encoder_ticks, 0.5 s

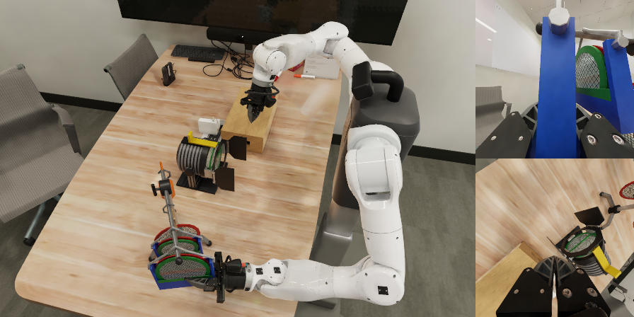R joints 10 -29 -2 -114 7 2 78, 396 -152 260, 16 20 -97, 62 74 25, 0. L joints -66 55 89 -91 -27 -39 24, 424 462 164, 90 33 29, 35 -94 -3, 20. Camera 182 810 1042, 19 -67 -71, -96 -27 0
2161,1721,2024,747,2125,2071,2936,0,1295,2676,3062,1017,1742,1607,2323,20

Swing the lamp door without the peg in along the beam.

2162,1721,2024,747,2126,2071,2936,0,1288,2678,3066,1027,1745,1599,2320,0
